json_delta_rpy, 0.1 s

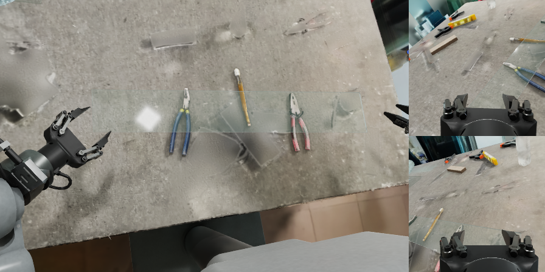R 311 -464 172, 70 44 -57, 30 -90 -33, 71. L 369 271 187, 58 -52 -62, -79 -52 -31, 67. Camera 178 182 867, 18 -19 -96, -16 -97 16

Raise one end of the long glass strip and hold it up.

{"right": {"position": {"x": 2.6, "y": -0.4, "z": 0.1}, "rotation": {"roll": 1.2, "pitch": 0.0, "yaw": -0.3}}, "left": {"position": {"x": 2.8, "y": -5.7, "z": -0.7}, "rotation": {"roll": 0.5, "pitch": 0.0, "yaw": -0.9}}}
